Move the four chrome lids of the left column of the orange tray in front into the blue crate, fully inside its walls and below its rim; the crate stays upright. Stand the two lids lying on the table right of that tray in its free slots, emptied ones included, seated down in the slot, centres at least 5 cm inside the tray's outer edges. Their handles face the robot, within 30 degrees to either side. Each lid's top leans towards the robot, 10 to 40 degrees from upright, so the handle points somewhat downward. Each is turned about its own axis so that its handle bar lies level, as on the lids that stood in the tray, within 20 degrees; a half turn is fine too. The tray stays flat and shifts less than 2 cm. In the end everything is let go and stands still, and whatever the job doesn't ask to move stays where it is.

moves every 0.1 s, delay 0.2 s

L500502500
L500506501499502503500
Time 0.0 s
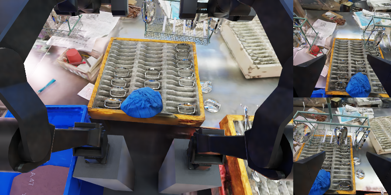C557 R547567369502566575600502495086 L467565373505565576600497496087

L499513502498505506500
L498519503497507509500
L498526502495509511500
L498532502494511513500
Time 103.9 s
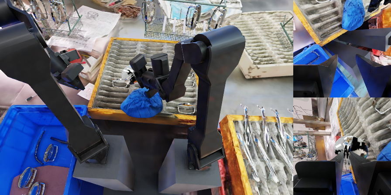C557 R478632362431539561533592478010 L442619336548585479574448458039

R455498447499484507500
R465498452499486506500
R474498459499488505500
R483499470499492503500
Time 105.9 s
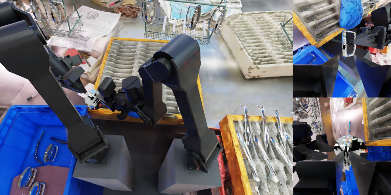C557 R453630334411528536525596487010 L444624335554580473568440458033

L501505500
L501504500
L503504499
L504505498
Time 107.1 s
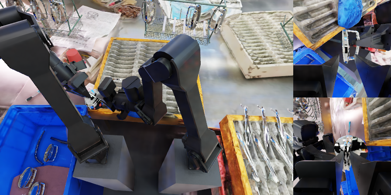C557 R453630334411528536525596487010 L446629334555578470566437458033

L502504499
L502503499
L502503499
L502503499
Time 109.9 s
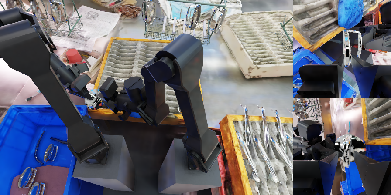C557 R455630333411528536524596486032 L448632333555578470566437458011

R504499499
R504499498
R504499498
R504499499
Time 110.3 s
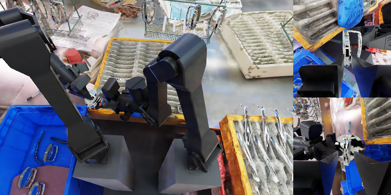C557 R457629333411528536524596486032 L448632333555578470566437458011

R503499499
hold
hold
hold
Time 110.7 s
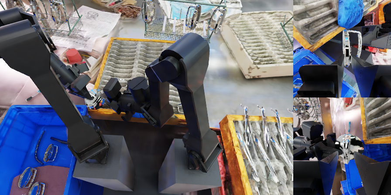C557 R458629332411527536524596486032 L448632333555578470566437458011

hold
R503501505500502499500
R511502520499507498500
R523503540497513497500
R536504556495519496500
R549505564494523495500
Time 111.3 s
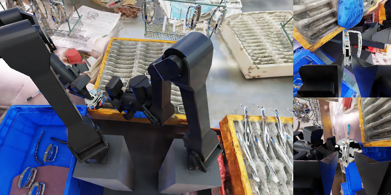C557 R463629339415530543525595483032 L448632333555578470566437458011

R562505567493526495500
R572504563492527495500
R578503555492527496500
R577501543492524497500
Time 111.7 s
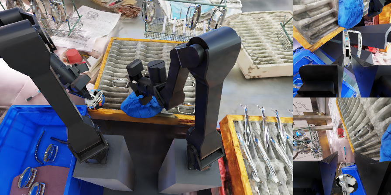C557 R487631364436541565522591465032 L448632333555578470566437458011

R569501531493521498500
R555501521494517499500
R532500511497510500500
R514499505499504500500
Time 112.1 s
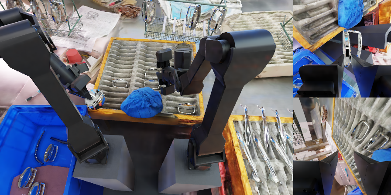C557 R515632376459550576512586451032 L448632333555578470566437458011

R502499501
hold
hold
hold
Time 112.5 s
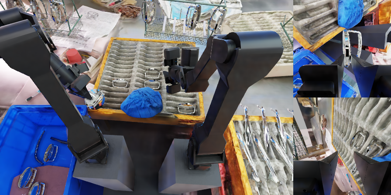C557 R519632377461550577510586449032 L448632333555578470566437458011

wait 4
L500502501501502501500
L501506504504506503500
L502512508508512506500
L504517514513518509500
L505519519515523512500
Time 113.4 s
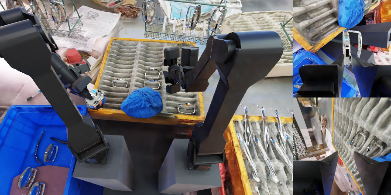C557 R518632377461550577510586449032 L448634334550581470564442450011

L506520524518526513500
L508519528520528513500
L512517532521529514500
L514513533521529514500
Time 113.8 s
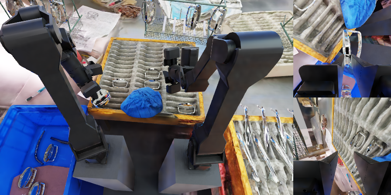C557 R518632377461550577510586449032 L451642343528594479548467419011

L516509533521528513500
L518505532520526512500
L519502528517523511500
L518499524515519509500
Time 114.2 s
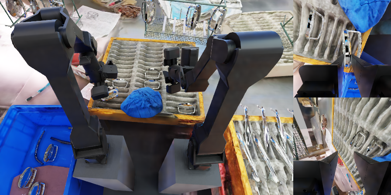C557 R518632377461550577510586449032 L458647355508600500515499401011

L513498517511513506500
L509498510507508503500
L503498504503503502500
hold
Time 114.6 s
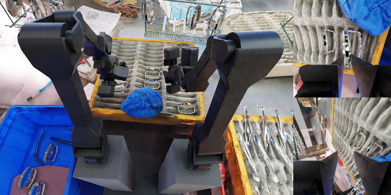C557 R518632377461550577510586449032 L464647361502599516494516401011

hold
hold
hold
L500505501
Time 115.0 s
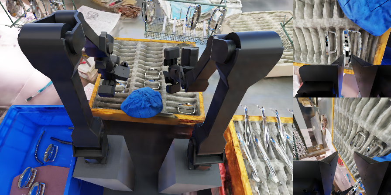C557 R518632377461550577510586449032 L464647362501599516493516402011

L500509502
L500510502
L500509501
L500509500
L500508501
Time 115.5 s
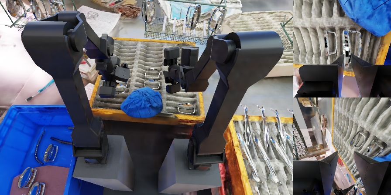C557 R518632377461550577510586449032 L464650362501599517493517402011

L500506501
L500506501
L500506502501501500500
L500506501
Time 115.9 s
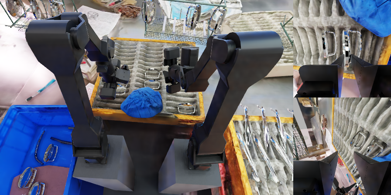C557 R518632377461550577510586449032 L464653363501599517493517402011

L500506501
L501505501
L500504501501500500500
L500503500
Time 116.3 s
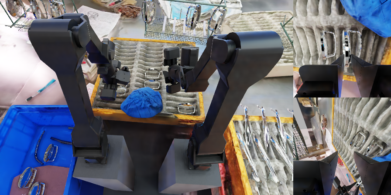C557 R518632377461550577510586449032 L464655363501598517493517402011

L500504500
L500504501
L500505501501500500500
L500504501
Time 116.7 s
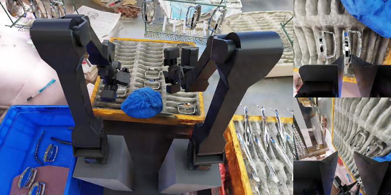C557 R518632377461550577510586449032 L464656363501598518493518402011

L500505501
L500505501
L500505500501500500500
L500504500
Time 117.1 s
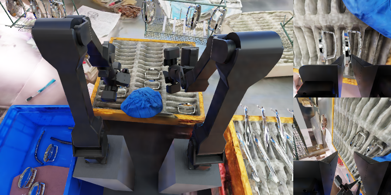C557 R518632377461550577510586449032 L464658364501598520493520402011

L501502500
hold
hold
hold
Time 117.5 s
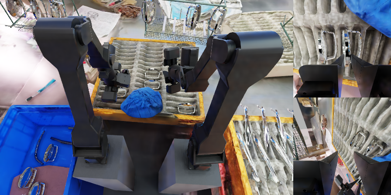C557 R518632377461550577510586449032 L464659364501598521493521402011

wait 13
L500500500500500500528
L500500500500500500528
L500500500500500500519
hold
hold
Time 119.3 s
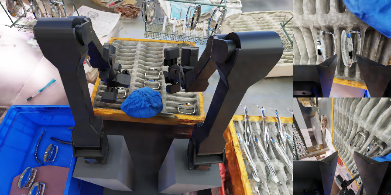C557 R518632377461550577510586449032 L464659364501598520493520402039

hold
L500494499
L500489498
L500486496
L500486496
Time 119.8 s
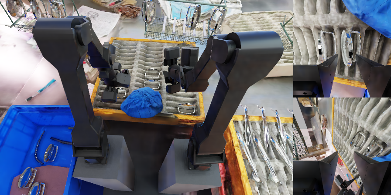C557 R518632377461550577510586449032 L464657363501598520493520402039

L499486497
L500486497
L500485497
L500485497
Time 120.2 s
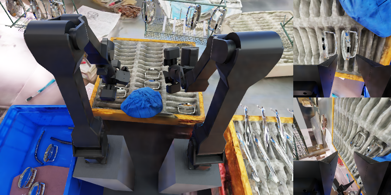C557 R518632377461550577510586449032 L464651362501598520493520402039

L500486497
L500485498
L499491498
L500497500
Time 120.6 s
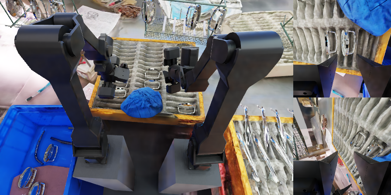C557 R518632377461550577510586449032 L464646361501598520493520402039

hold
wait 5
L497495500502499500500
L490483500506496500500
L482471499510493501500
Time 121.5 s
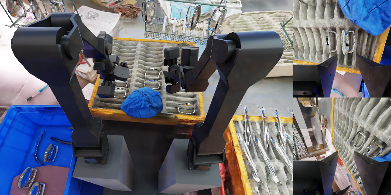C557 R518632377461550577510586449032 L463644361501598521493521402039

L478465496513492501500
L479467494512493501500
L486478495508495501500
L495491497504498501500
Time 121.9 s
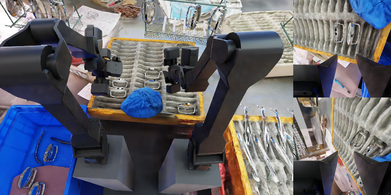C557 R518632377461550577510586449032 L455632361498593536503536407039

L499498499
hold
hold
hold
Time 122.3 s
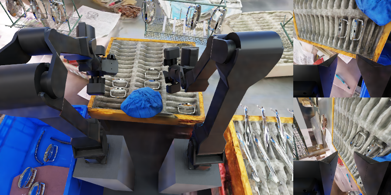C557 R518632377461550577510586449032 L454630360497592539504539408039

hold
hold
hold
hold
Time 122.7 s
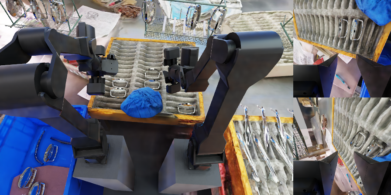C557 R518632377461550577510586449032 L454630360497592539504539408039

hold
hold
hold
hold
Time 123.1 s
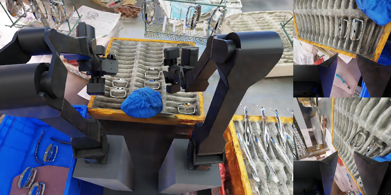C557 R518632377461550577510586449032 L454630360497592539504539408039

hold
hold
hold
hold
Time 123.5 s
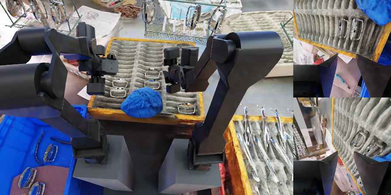C557 R518632377461550577510586449032 L454630360497592539504539408039

done
